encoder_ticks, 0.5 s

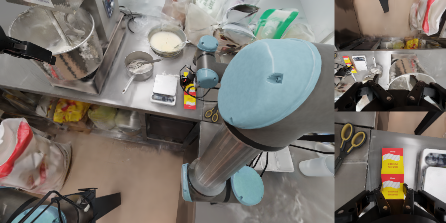R joints 77 -74 122 -138 -90 -1, 495 -284 21, 0 0 -100, 22 98 0, 61. L joints 63 -119 112 -111 -88 -5, 417 252 391, 42 -17 -89, 37 93 -1, 88. Camera 57 -2 740, 40 -16 -90, -18 -98 10
2921,1203,3436,483,1023,2042,61,2759,697,3327,789,1051,1988,88

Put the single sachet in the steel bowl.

2947,1178,3293,650,1021,1650,21,2677,965,3235,645,902,2303,88
